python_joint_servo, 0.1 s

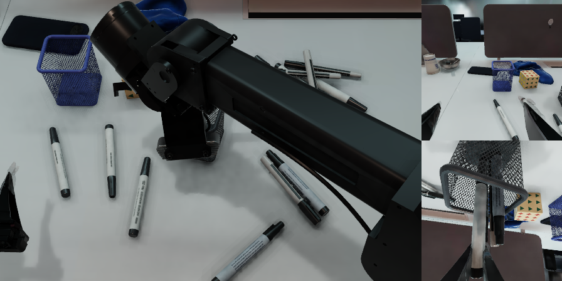R joints 50 123 118 -55 35 -144, 417 33 153, 66 -7 -75, -2 99 -11, 13. L joints 1 2 1 4 2 0, 247 291 159, 100 -3 -1, -3 -100 1, 88. Camera -24 -16 687, 53 3 -85, 1 -100 -2
right.servo_j([0.869, 2.148, 2.058, -0.958, 0.619, -2.508])
right.gripper.move(0.013)
left.servo_j([0.014, 0.033, 0.013, 0.074, 0.043, 0.006])
left.gripper.move(0.088)

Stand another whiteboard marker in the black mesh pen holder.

right.servo_j([0.866, 2.134, 1.946, -0.829, 0.622, -2.516])
right.gripper.move(0.000)
